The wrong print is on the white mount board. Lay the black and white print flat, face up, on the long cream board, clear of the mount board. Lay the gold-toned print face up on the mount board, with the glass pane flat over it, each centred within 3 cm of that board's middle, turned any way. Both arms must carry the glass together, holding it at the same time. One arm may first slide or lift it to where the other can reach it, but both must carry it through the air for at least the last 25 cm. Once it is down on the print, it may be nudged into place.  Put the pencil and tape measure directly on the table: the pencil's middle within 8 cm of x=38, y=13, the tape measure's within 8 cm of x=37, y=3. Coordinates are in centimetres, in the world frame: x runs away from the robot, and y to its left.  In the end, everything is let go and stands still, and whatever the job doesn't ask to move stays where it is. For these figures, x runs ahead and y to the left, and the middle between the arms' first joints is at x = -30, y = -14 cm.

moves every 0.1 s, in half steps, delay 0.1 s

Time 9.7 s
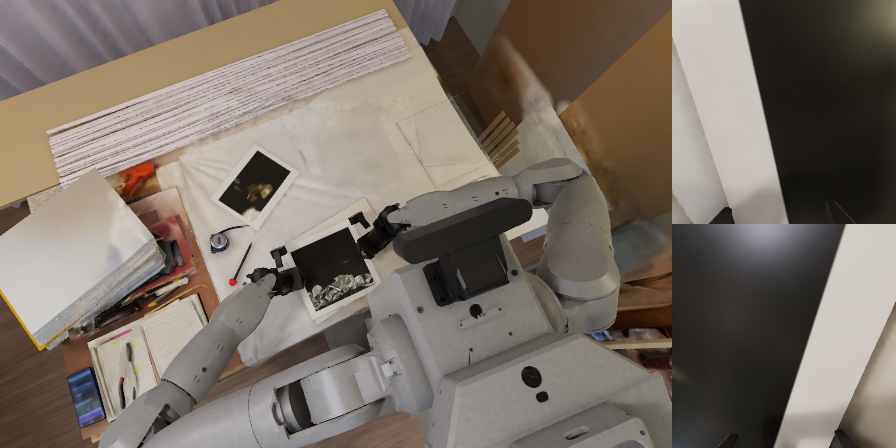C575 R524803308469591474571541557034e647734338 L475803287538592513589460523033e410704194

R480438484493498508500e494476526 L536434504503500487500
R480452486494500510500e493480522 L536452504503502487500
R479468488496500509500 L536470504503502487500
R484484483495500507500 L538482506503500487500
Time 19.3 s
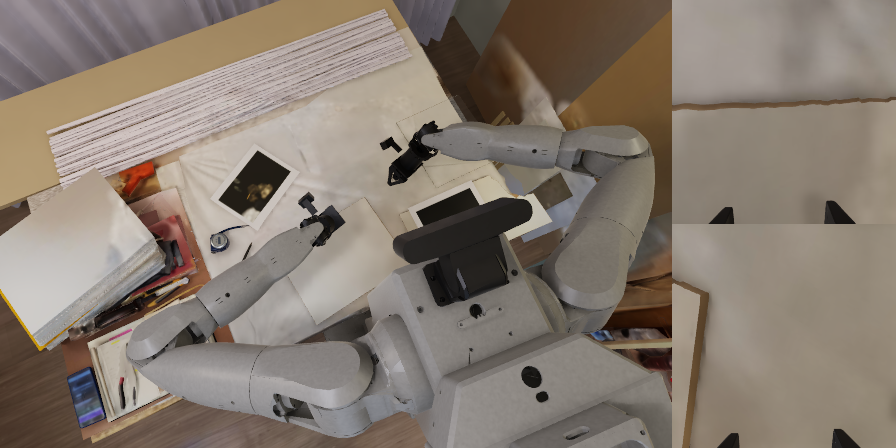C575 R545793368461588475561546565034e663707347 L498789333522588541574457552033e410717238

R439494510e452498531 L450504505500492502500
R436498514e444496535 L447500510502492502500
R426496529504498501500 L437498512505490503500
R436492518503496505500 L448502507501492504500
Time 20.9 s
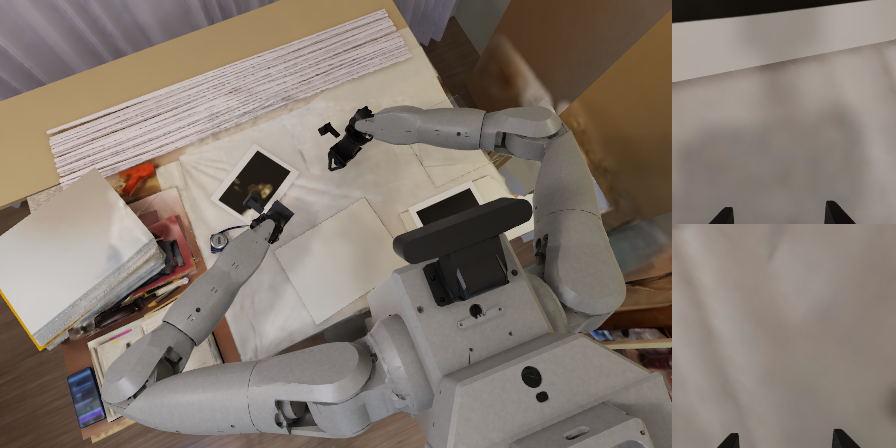C575 R498793380457587476555546570034e620712362 L458791339506587549562458566033e406708222

R438492508e441490509 L447500510502492502500
R432494515503496503500 L445498512504492501500e502502483
R428500524 L437498512502490502500e502504481
R444502508 L453508500500492502500
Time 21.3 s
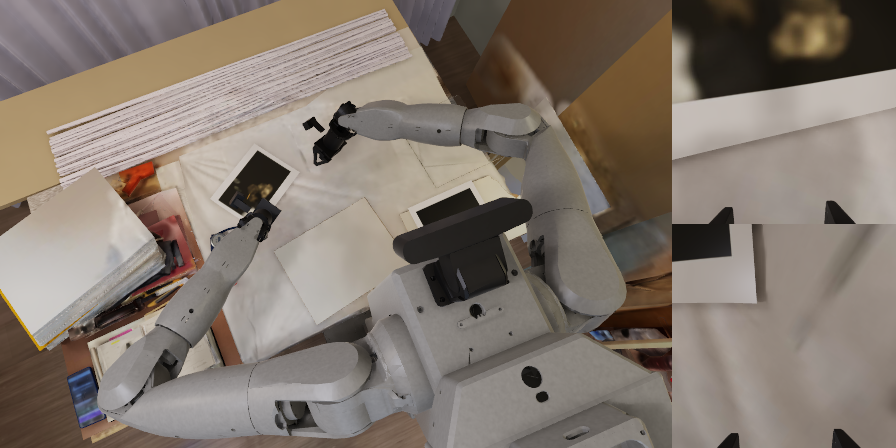C575 R486792384456587477553546571034e608712363 L447789342502586552558457569033e405707220

R442500505 L457518493498492502500
R435502510500496502500 L449508503500492502500
R430504526 L439500512502490502500
R449500509 L451498509502492502500e504506489
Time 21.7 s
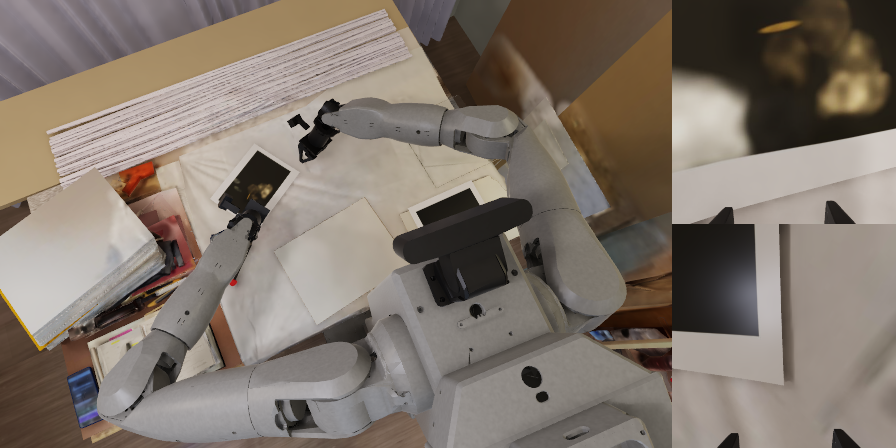C575 R474792387455586477552546572034e595712362 L438792341498586551555458572033e405707218

R448506503502496502500 L455504508502494502500e506514490
R438514506 L455522502500494500500
R451520521 L464532494
R452518507 L466526503500496500500
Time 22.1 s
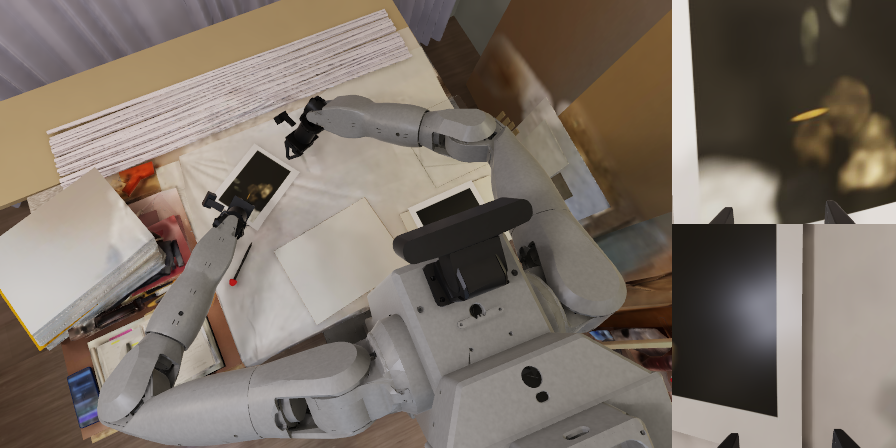C575 R463794391454586478551546573034e582712360 L427792343494585552552458575033e406707216

R457520499 L472522510
R464526506 L478522511e512528499
R478516503502498500500 L485514507e514528497
R484514502 L494520499
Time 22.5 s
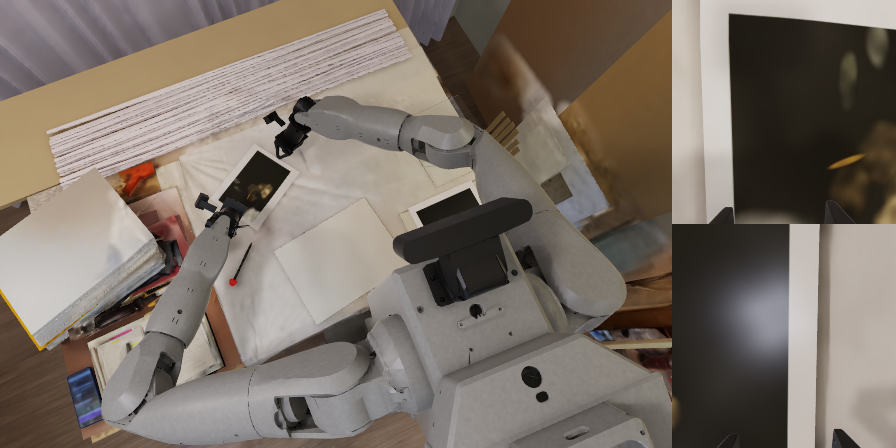C575 R455797392454586477550546573034e571713356 L420795345492584554551457575033e407709216

R484514500 L500530492
R490518508e470518478 L496524499
R489516505e475518479 L493512506
R486516493 L493508508e512524497
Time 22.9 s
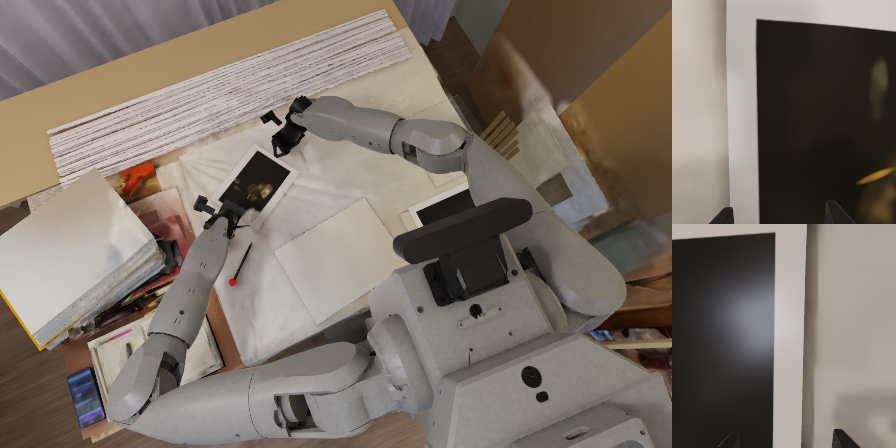C575 R453799394454586479550545574034e565714354 L419799344493585552551458575033e408712216

R488516492 L495508505e515528495
R489514496 L498520498
R492512502 L506528490
R498508500 L505514497
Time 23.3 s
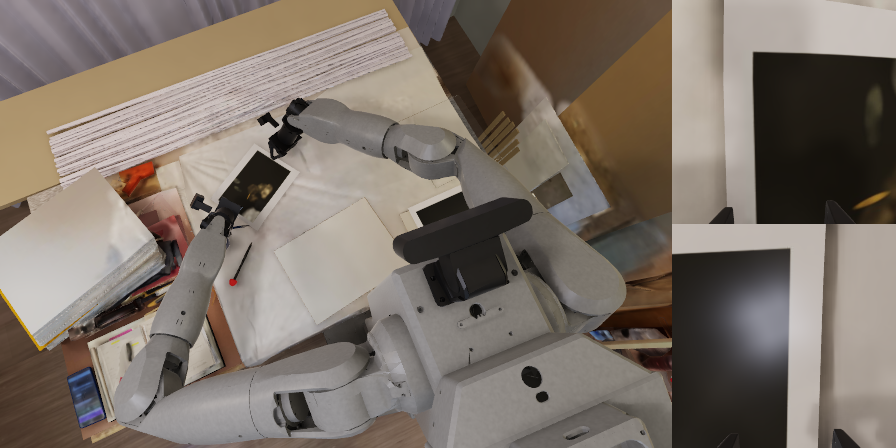C575 R450801393454586477549546574034e561715351 L416800345493584553551457575033e410715215

R500506498 L503500503
R502504500 L501498504
R504504499 L503498503
R503504497 L501498504
R504504499 L501498504
R502504498 L501498504
L501498504
R502504500 L501498504
R502504500 L503498503
R504504499 L503498503
R504504499
R504504499
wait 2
R500506498 L503502503
R499510496 L503506505
R501512496 L504510507
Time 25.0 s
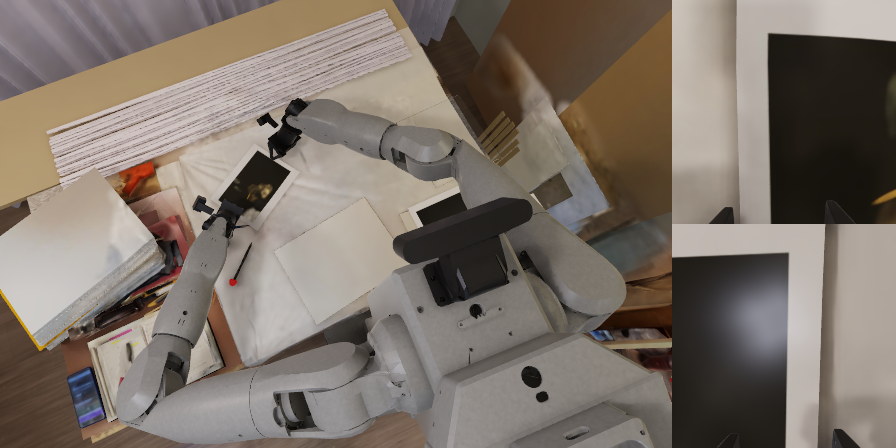C575 R450801393454586477550546574034e559716350 L417802345493585552551458575033e410716216

R498512492 L503512505
R499512494 L503510503e516526497
R500514498e491516486 L502510502e517528494
R500512500e491516486 L507518492
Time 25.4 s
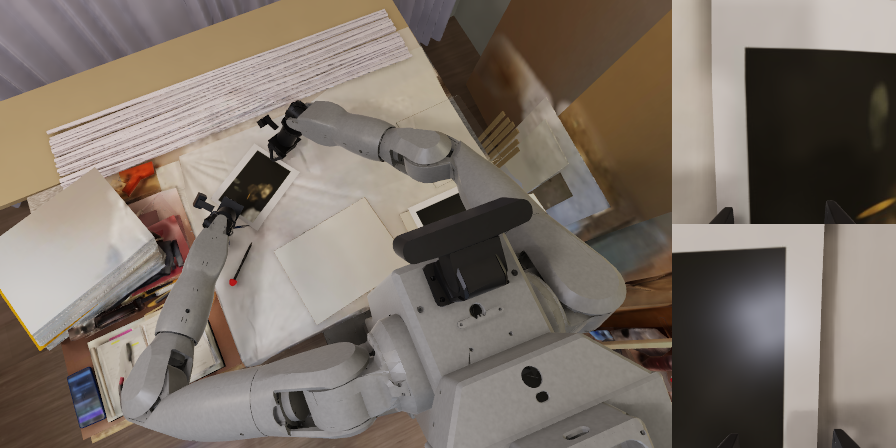C575 R450803393454586478549545574034e559717349 L417801348493584554551456574033e411719216

R499512496 L510530481
R501510496 L504520489
R500508498 L497512495
R500508500 L497512495e513520493
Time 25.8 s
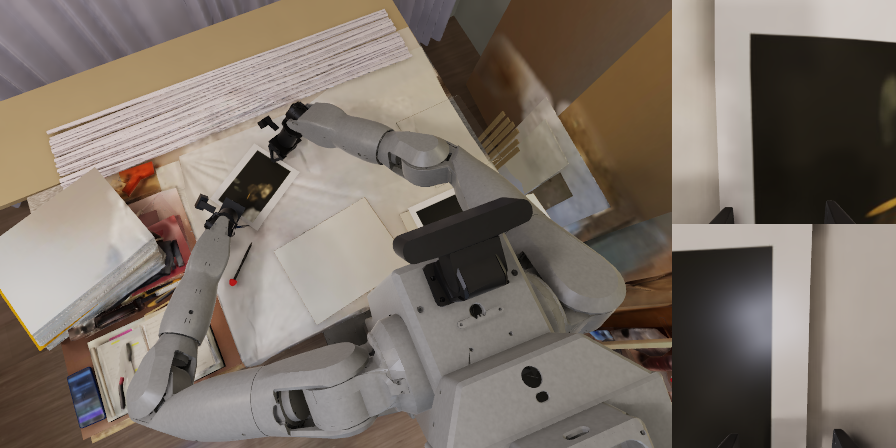C575 R450805393454586478550546574034e557718347 L418804347494584554551457574033e413721216

R502508500 L496514493e515522493
R500500500 L500500500500500500500
R500500500500500500500 L500500500
L496498501
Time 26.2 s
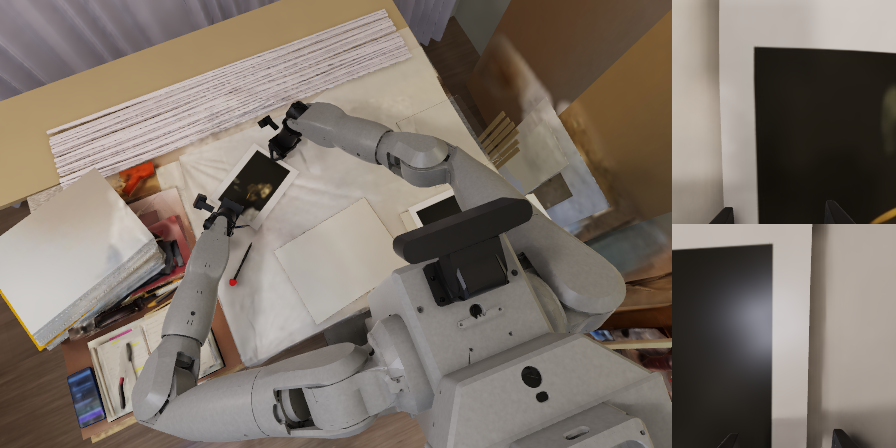C575 R450805393454586477550547573034e557718347 L417804347493584554551456574033e414724215

L497502497
L497504497
L497508497
L497510495498498500500
L497510495
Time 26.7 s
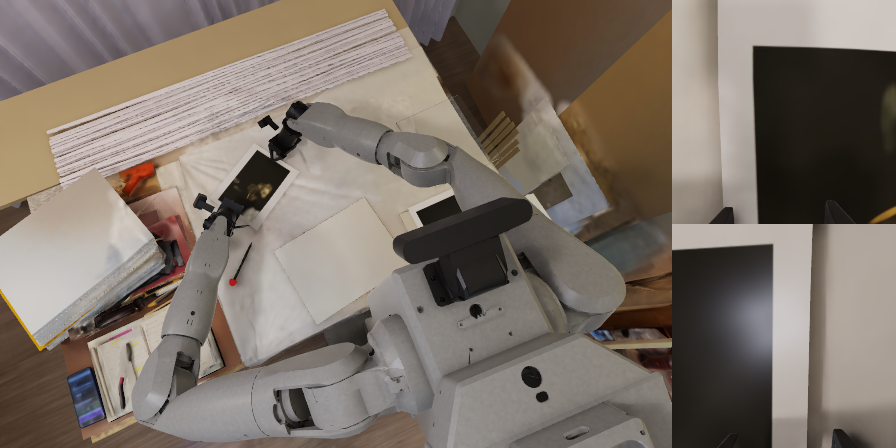C575 R450805393454586477550547573034e557718347 L417804348493584554552456574033e414724215

L497510495e511518495
L497512495e515520493
L502520489
L509524486495498497500
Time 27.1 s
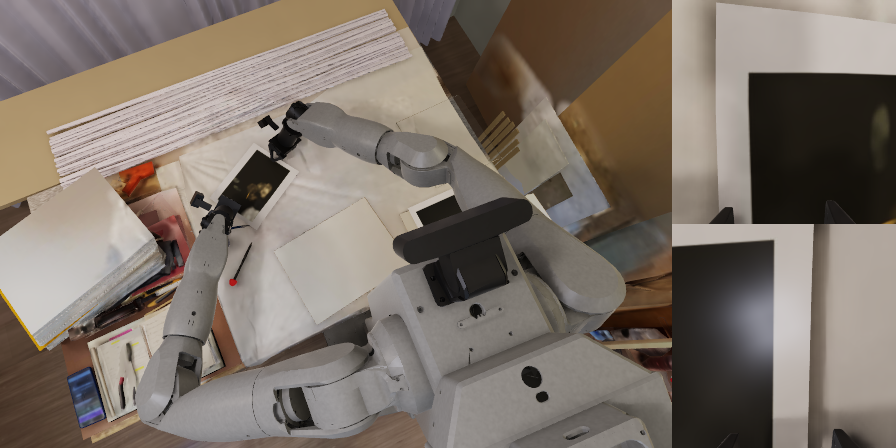C575 R450805393454586477550547573034e557718347 L415803349492583555551456574033e416726215

L500500500500500500500
L500500500
hold
L502504498
L501500494498500498500
L498498490495500497500
L495500489
L493502489
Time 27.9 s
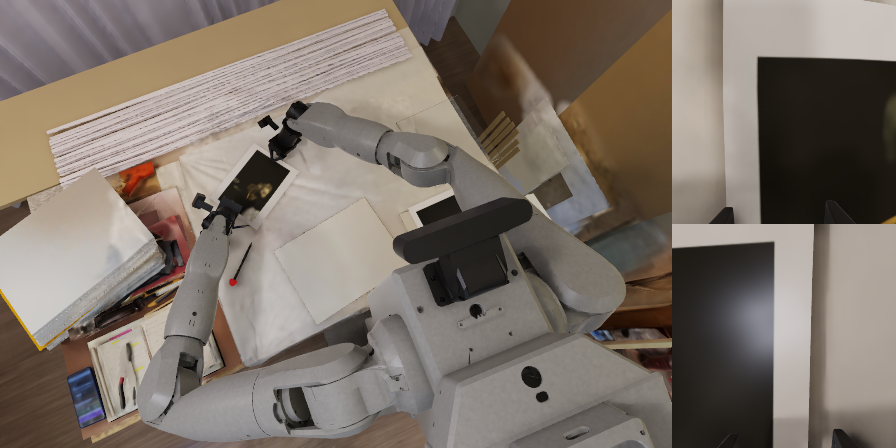C575 R450805393454586477550547573034e557718347 L416804348493584554551457574033e416726215

L496506491e509512494
L497510495e511516495
L502516491
L510522490
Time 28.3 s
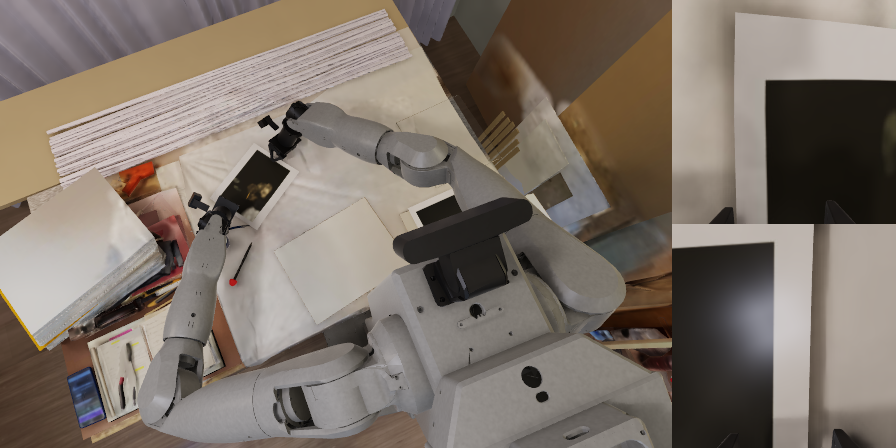C575 R450805393454586477550547573034e557718347 L413803348493584554551457575033e417727214

L504516491
L499512494
L499512496e512514497
L499514494e514516497
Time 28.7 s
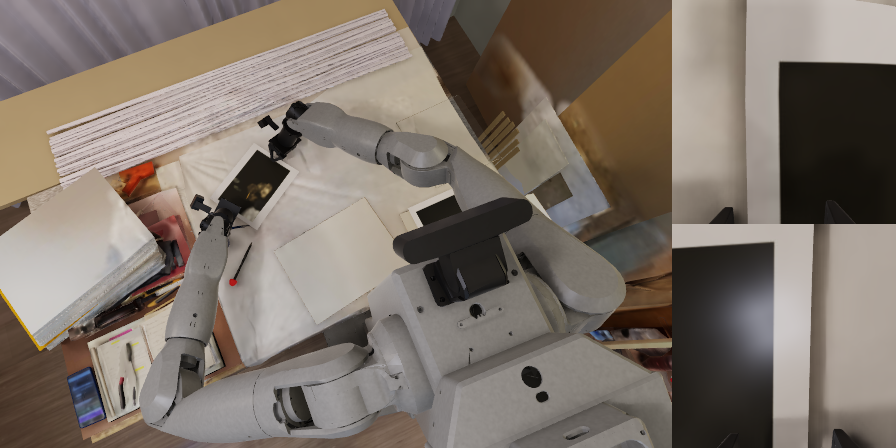C575 R450805393454586477550547573033e557718347 L414805347493584553551457575033e417728214

L504520491
L506518490
L500500500500500500500
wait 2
L502504498
R497500497 L504504501
R497500495 L505504503
R494502493 L508504507
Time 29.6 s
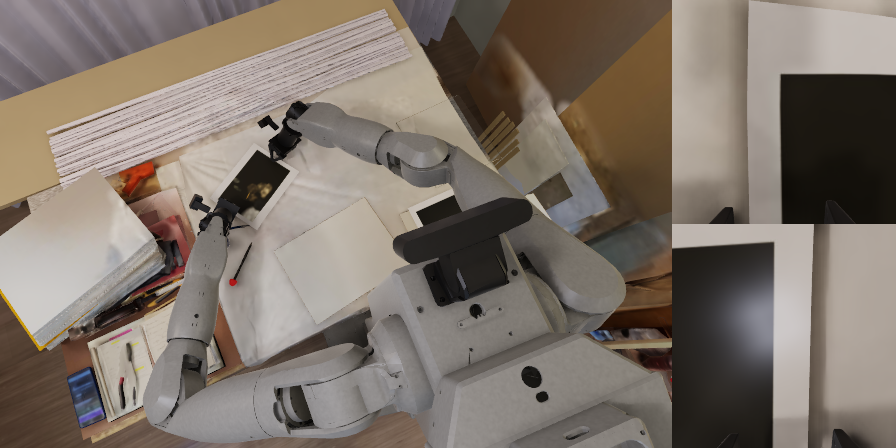C575 R450805393454586477550547573033e557718347 L413805347493584554551457575033e418729214

R494502491 L510504508
R491500488 L512506508
R488502484 L514506507
R487502480 L514504507
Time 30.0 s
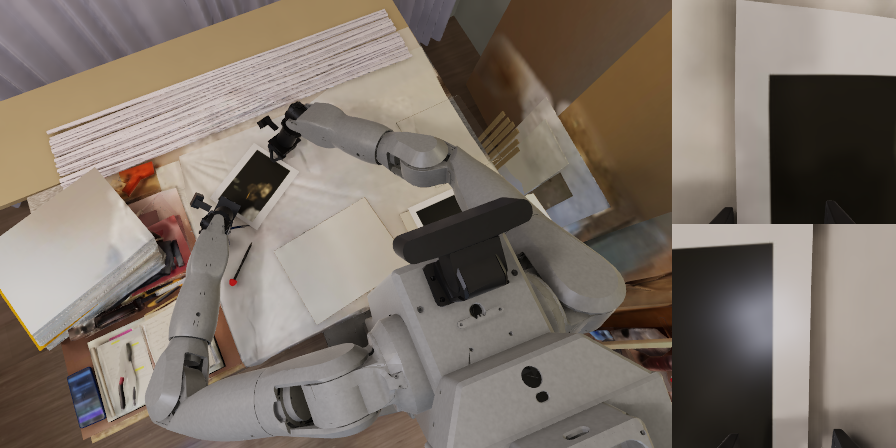C575 R449805393455587478550545574033e557718347 L414805348492584553551457575033e419730215

R485502479 L516504507
R484502473 L516504507e513518503
R500500500500500500500 L500500500
R500500500 L500500500500500500500
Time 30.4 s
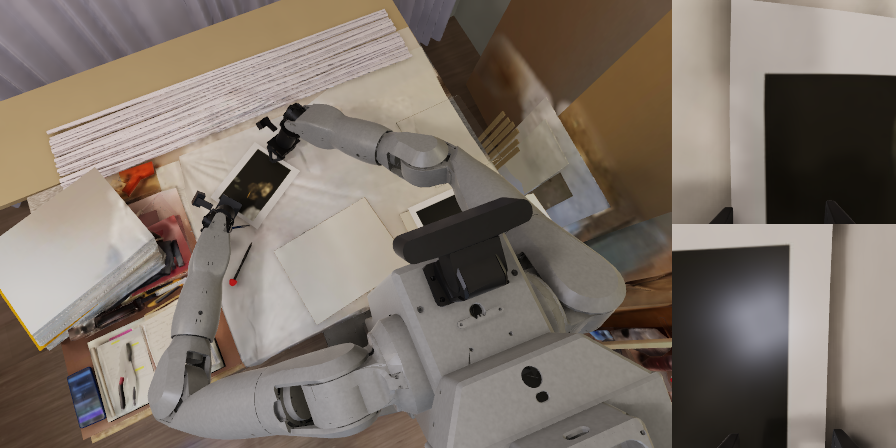C575 R449805392456587480551543574033e557718347 L414804350491584553551458575033e420732216

hold
R497498497
hold
R494500493 L505500503
R492500490 L510500508
R491498488 L512502506
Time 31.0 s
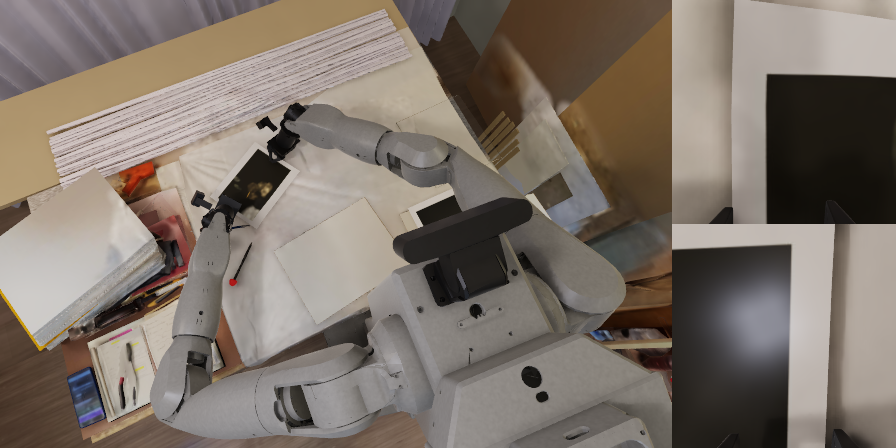C575 R449805392456587480551543574033e557718347 L414805350491584553551458575033e420733216

R488498482 L516502509
R485500481 L516502509
R485500477 L519500510
R481498471 L521500514
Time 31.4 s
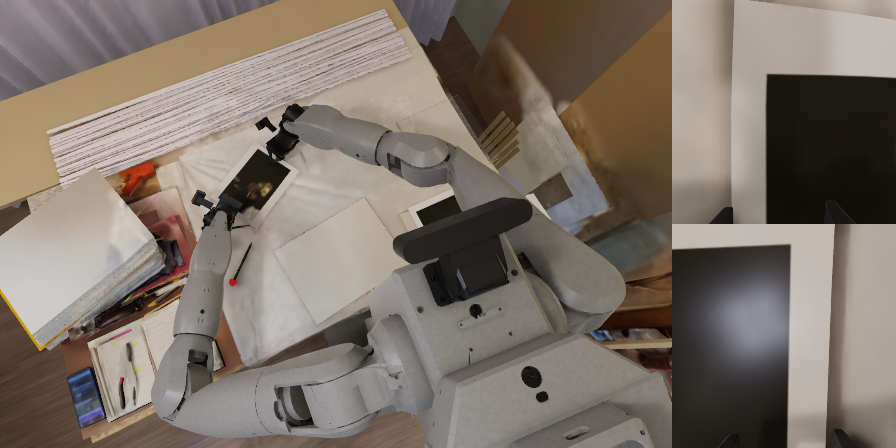C575 R449805392457588481552541575033e557718347 L414805350489585551551460576033e421733217

R479496468 L526498515
R475494462495498505500 L529496518
R472492457493498506500 L533494519505502495500
R472486457491498506500 L531488520505504495500
